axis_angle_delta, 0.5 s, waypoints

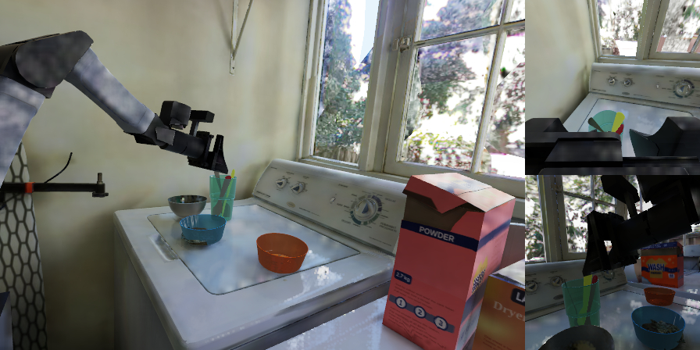R 519 257 173, 93 27 -23, 28 -96 -1, 62. Camera 166 -511 293, 55 82 -15, 83 -55 8

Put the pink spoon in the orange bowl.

position: 2.2 0.3 -1.6; rotation: 0.48 -0.75 -0.45 8.5; gripper: 6.7
